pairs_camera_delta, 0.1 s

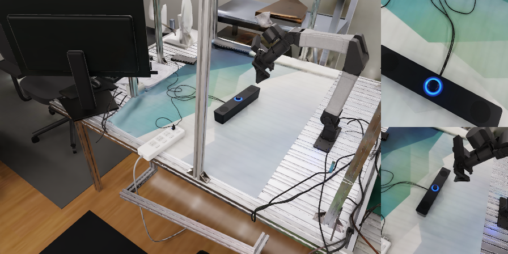R 317 -231 1418, -57 46 68, 27 -68 69, 74. Camera 914, 0 -77 -64

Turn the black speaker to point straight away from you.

position x=-13 y=+11 z=+19 rotation rx=+0.5 ry=-6.6 rz=-13.3
